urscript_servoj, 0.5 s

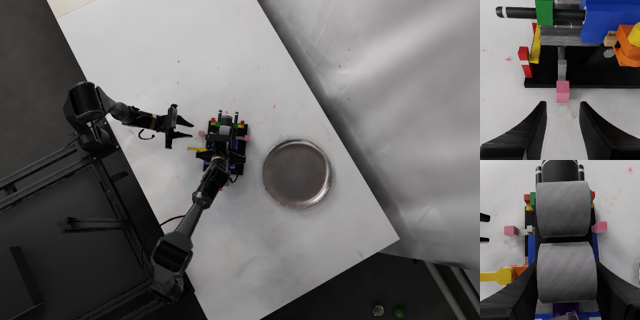R joints 36 114 -86 18 39 -31, 383 26 138, 31 44 -84, 82 -57 0, 48. L joints -8 104 -16 29 -52 -7, 308 163 53, 69 -48 -54, -57 -82 1, 33. Camera 310 -223 1442, 8 14 -99, 88 -48 0
servoj([0.6200, 1.9890, -1.5057, 0.3204, 0.6871, -0.5404]) # right
rq_move(132) # right
servoj([-0.1480, 1.8199, -0.2774, 0.5124, -0.9014, -0.1147]) # left
rq_move(170) # left

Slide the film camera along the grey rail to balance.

servoj([0.6203, 1.9824, -1.4985, 0.3192, 0.6805, -0.5359]) # right
rq_move(155) # right
rq_move(168) # left
